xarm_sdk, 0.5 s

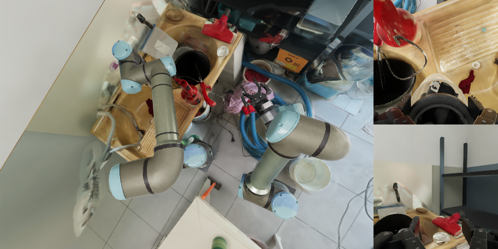R 443 151 427, 57 82 0, 82 -57 0, 65. L 260 611 466, -1 0 -100, -90 44 0, 83. Camera 108 74 1407, 1 26 -97, 45 -86 -23
right.set_servo_cartesian([442.9, 151.4, 427.3, -75.5, -89.9, -49.1])
right.set_gripper_position(626)
left.set_servo_cartesian([259.8, 611.1, 465.7, 179.8, -0.4, -116.2])
left.set_gripper_position(805)

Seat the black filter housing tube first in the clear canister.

right.set_servo_cartesian([442.9, 151.2, 427.1, -106.6, -89.8, -18.0])
right.set_gripper_position(622)
left.set_servo_cartesian([259.3, 610.8, 446.6, 179.8, -0.4, -116.3])
left.set_gripper_position(701)
